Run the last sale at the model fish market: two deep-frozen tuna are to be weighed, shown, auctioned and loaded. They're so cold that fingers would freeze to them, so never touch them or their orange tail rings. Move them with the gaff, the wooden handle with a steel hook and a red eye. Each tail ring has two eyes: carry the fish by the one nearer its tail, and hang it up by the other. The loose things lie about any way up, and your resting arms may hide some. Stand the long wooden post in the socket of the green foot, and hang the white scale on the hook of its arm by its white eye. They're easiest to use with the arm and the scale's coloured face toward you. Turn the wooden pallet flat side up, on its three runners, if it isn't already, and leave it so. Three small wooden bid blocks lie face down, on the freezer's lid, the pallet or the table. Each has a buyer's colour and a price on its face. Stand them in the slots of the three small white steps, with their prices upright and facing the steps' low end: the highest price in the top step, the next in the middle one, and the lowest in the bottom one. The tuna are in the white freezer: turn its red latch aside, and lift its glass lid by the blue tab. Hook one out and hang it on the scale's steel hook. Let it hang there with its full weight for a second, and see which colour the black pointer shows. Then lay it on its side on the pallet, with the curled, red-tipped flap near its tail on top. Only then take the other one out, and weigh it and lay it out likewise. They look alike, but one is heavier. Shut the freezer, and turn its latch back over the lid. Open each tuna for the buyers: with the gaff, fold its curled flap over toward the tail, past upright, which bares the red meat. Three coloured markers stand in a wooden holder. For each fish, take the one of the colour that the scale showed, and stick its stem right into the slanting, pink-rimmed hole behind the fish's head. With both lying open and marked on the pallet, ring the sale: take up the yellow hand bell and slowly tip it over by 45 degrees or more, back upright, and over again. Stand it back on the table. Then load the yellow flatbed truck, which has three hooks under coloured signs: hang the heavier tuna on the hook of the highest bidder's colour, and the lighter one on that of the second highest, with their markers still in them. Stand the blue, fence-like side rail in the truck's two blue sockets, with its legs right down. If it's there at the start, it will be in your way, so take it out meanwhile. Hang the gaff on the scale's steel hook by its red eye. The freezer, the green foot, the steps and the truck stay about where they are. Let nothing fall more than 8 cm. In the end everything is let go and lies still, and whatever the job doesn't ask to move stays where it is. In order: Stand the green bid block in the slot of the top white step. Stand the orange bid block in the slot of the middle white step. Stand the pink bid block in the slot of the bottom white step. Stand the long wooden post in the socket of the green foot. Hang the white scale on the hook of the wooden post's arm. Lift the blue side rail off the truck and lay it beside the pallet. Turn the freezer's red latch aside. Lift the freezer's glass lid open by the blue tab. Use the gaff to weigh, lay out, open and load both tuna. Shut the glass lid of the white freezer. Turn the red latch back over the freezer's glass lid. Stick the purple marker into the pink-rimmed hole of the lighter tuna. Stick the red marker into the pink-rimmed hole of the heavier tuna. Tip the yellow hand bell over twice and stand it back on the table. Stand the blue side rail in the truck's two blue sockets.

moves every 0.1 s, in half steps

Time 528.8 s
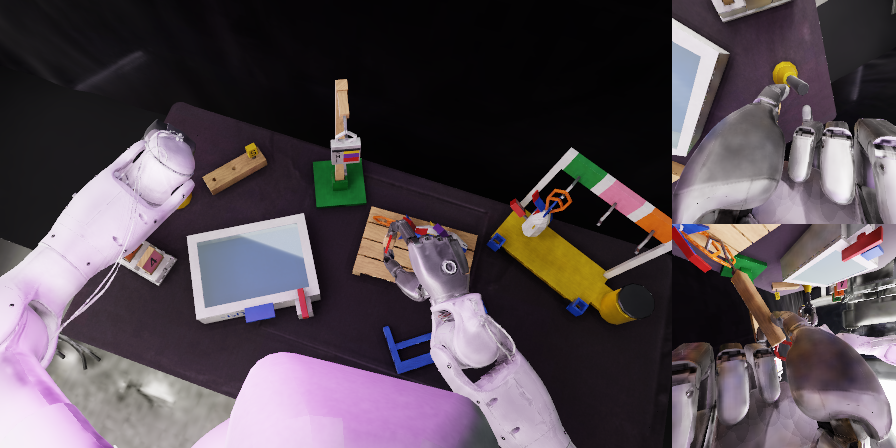C570 R519715320449566556469547417016e589701210 L413729361449586498496500600036e389664272

R501496506
R502496508
R502496508
R502496508
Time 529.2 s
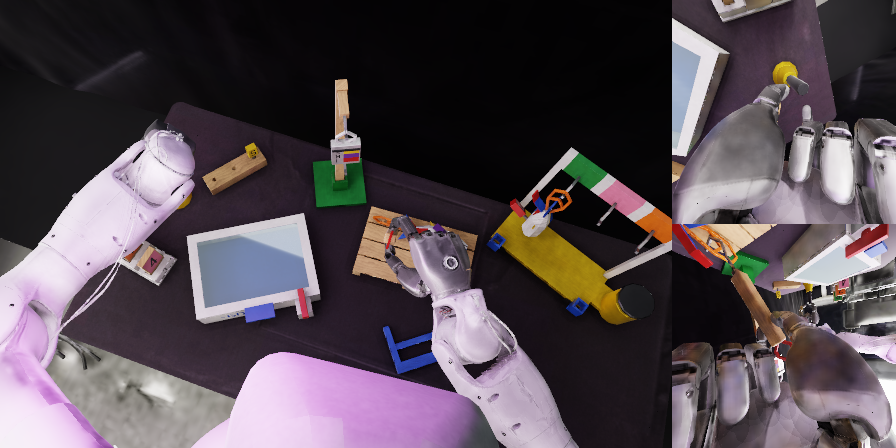C570 R520714321450566556469547417016e589701211 L413729361449586498496500600036e389664272

R501498506
R501496504
R501494504
R500488502e508490506
